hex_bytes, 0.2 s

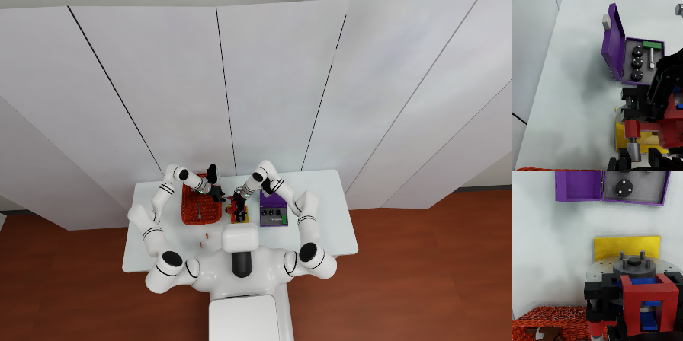R -98 1240 518, -38 92 -6, 16 0 -99, 54. L -167 1245 568, 45 89 8, 16 0 -99, 28. Camera 1420, 0 87 50, 100 0 0

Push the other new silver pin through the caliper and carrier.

800800800800800800C8D7A98147708377C870C8E1
